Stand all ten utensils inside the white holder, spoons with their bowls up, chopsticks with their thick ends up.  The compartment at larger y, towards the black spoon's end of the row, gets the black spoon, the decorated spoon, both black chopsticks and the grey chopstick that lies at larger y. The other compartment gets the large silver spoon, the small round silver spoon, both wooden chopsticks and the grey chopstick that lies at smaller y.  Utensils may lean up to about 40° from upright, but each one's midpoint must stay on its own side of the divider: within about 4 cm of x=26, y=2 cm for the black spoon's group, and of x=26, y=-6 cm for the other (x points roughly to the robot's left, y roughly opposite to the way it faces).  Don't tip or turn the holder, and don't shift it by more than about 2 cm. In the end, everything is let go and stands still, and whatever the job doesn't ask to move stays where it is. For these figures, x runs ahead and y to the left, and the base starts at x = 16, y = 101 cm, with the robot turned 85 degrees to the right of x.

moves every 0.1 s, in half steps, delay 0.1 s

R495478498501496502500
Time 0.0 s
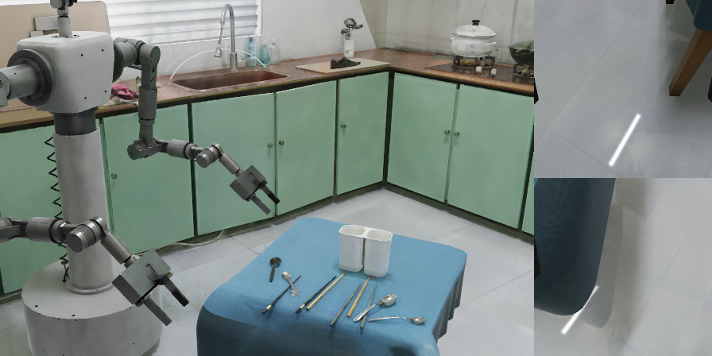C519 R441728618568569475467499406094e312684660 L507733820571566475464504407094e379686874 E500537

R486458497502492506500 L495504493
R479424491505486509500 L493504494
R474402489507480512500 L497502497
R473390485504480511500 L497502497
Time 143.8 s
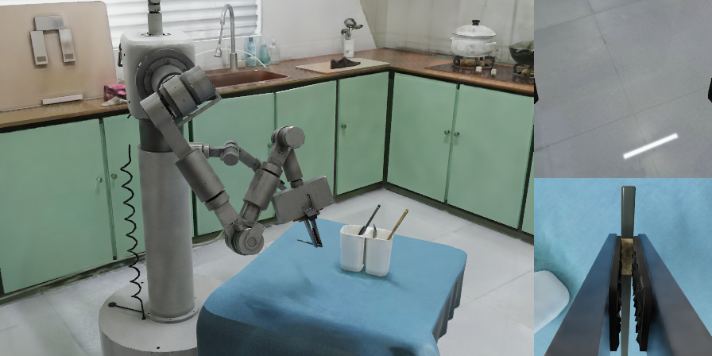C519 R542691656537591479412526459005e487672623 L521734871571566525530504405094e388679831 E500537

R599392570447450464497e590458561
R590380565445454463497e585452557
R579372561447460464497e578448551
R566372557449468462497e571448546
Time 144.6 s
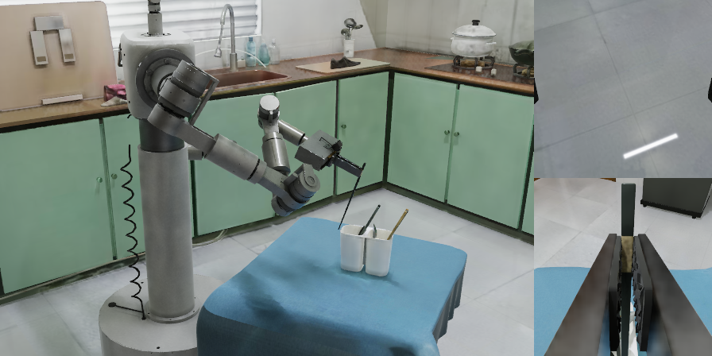C519 R571645680586536463460502409005e517654644 L521734871571566525530504405094e388679831 E500537

R510458516487496489497e518482510
R503484505495498496497e507492504
R500496500
hold
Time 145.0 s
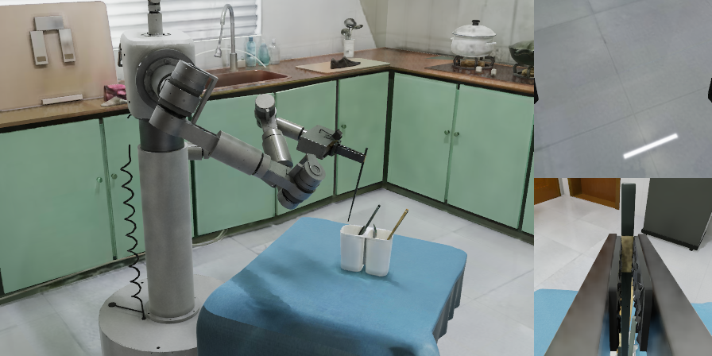C519 R573637683589526463462496407005e520650646 L521734871571566525530504405094e388679831 E500537

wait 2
R500510500
R499520502
R499522502e463534498
R498526499e457540497
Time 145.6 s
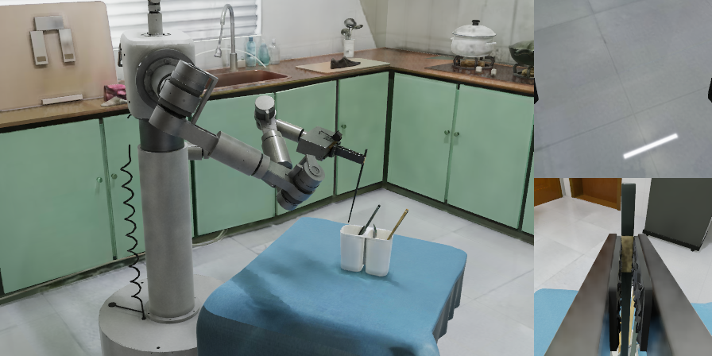C519 R573639683589525463463497407005e519651646 L521734871571566525530504405094e388679831 E500537

R496528499
R498526499
R500526500
R499526502e472522495
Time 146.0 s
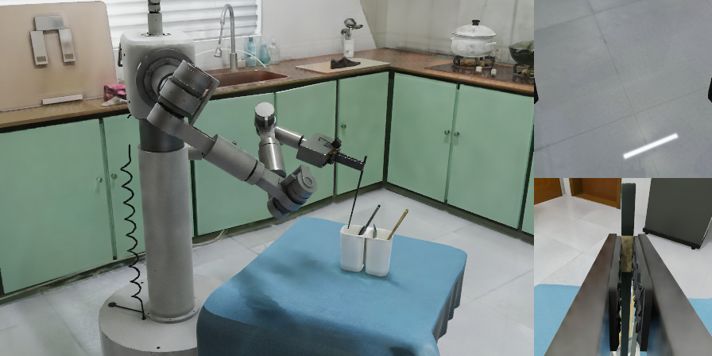C519 R573644684589526463463497407005e513657644 L521734871571566525530504405094e388679831 E500537

R497526501e470524496
R496526499
R498524499
R500524500
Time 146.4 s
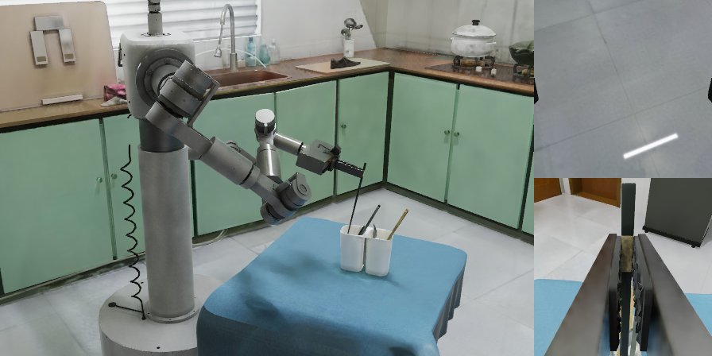C519 R573650683589526463463497407005e508661643 L521734871571566525530504405094e388679831 E500537

R500526500
R497526501
R497526501e472518495
R498526499e470520496
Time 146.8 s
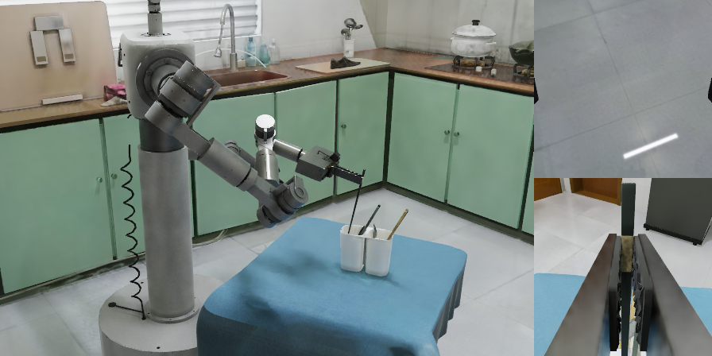C519 R573655684590525463463497407005e506663642 L521734871571566525530504405094e388679831 E500537

R498526499
R498524499
R498524499
R498526499
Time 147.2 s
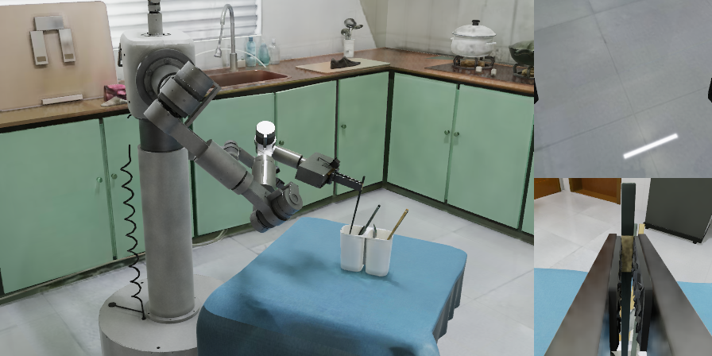C519 R572660684589526463463497407005e501666640 L521734871571566525530504405094e388679831 E500537

R498526499
R499526502e473516498
R499526502e471516499
R497526497
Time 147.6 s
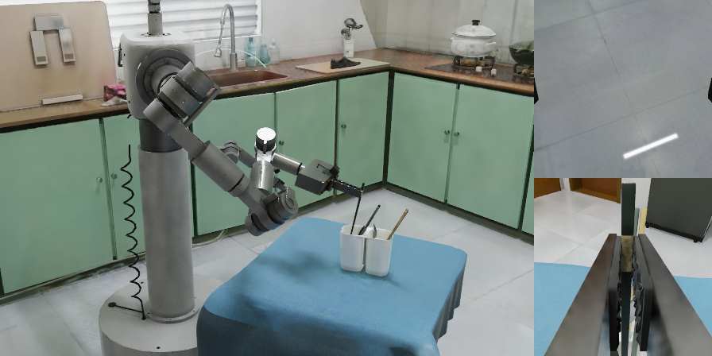C519 R572666684589525463463496407005e498668639 L521734871571566525530504405094e388679831 E500537

R498524499
R498524499
R498516499500500500516
R500504500500500500516
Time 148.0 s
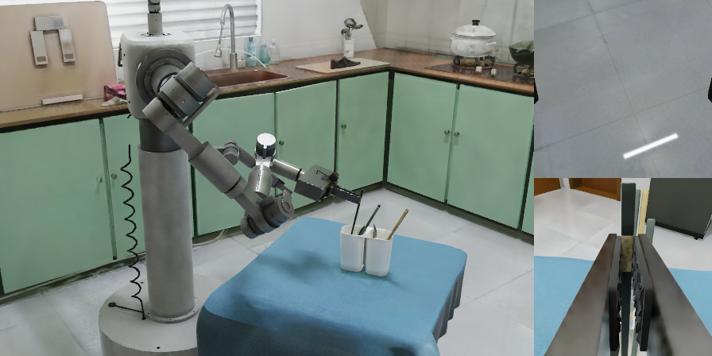C519 R572670684589526463463497407008e495669639 L521734871571566525530504405094e388679831 E500537

R500500500500500500508
Re491504501
hold
hold
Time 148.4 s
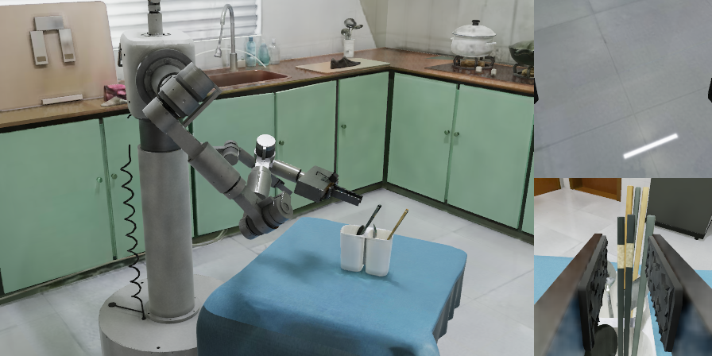C519 R572671684589525463463497407020e494670639 L521734871571566525530504405094e388679831 E500537

R483484507
R465470516
R451448522505500510500
R444428524510500522500
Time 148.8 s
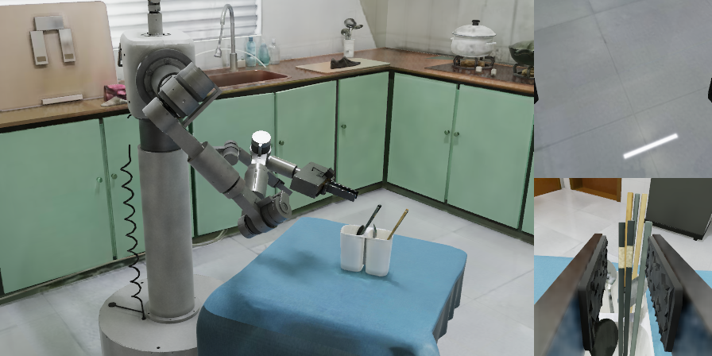C519 R567667686589527463463496407020e494669643 L521734871571566525530504405094e388679831 E500537

R450414524513502525540
R457412522514502528540
R477448513510500516522
R494484506e496496518
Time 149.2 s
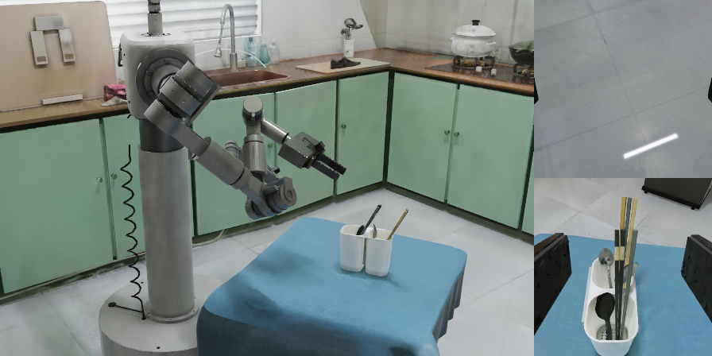C519 R557650690583544465463496407060e498664658 L521734871571566525530504405094e388679831 E500537

Re489504503
hold
hold
hold
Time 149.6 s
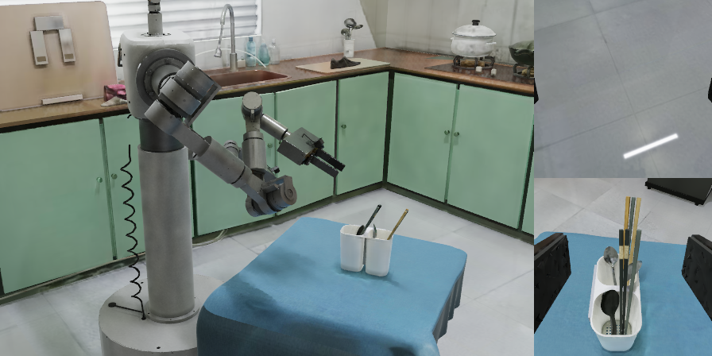C519 R557650690582546466463497407060e498663660 L521734871571566525531504405094e388679831 E500537

hold
hold
hold
hold
